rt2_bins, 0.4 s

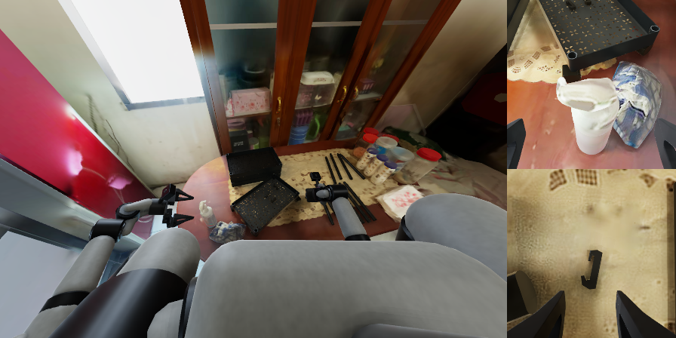R 496 -238 48, 53 3 -85, 6 -100 0, 34. L 351 317 173, 26 -83 -50, -95 -30 0, 89. Base. Camera 65 60 691, 70 1 -72, 1 -100 0

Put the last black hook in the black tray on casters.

0 130 128 126 130 127 127 159 128 128 128 128 128 128 3 128 128 128
